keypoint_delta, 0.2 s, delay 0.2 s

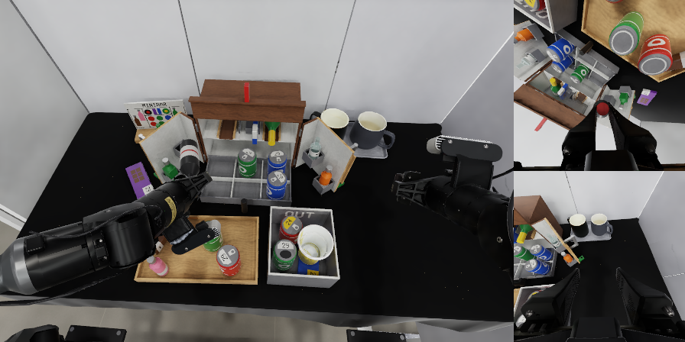R 296 403 256, 9 69 72, 99 2 -14, 61. L -136 449 272, 9 69 72, -85 43 -31, 18. Camera 638, 0 82 57, 100 0 0

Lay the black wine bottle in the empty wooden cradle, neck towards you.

R500500500504501499495500501 L529527508502470527487492507
